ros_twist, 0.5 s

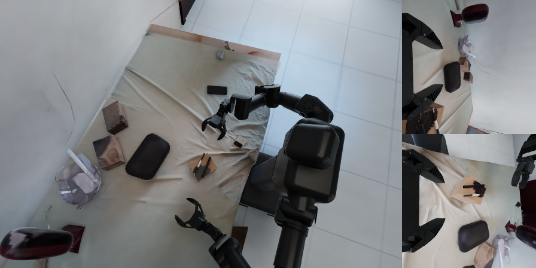R 450 -42 270, 14 59 -79, 97 -23 -1, 94. L 478 381 303, 92 -25 -31, -26 -97 0, 92. Camera 386 303 1449, 10 -28 -96, -94 -33 0

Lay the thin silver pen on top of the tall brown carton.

finished: true
